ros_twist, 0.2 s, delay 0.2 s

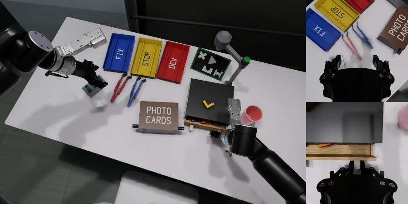R 396 -223 30, 29 1 -96, 4 -100 0, 12. L 446 257 216, 33 -33 -88, -71 -70 -1, 67. Camera 151 -11 855, 36 9 -93, 24 -97 0

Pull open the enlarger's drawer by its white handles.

right_twist: {linear: {x: -0.150, y: -0.009, z: 0.004}, angular: {x: 0.00, y: 0.01, z: -0.02}}
right_gripper: {position: 0.000}
left_twist: {linear: {x: 0.000, y: 0.000, z: 0.000}, angular: {x: 0.00, y: 0.00, z: 0.00}}
left_gripper: {position: 0.067}
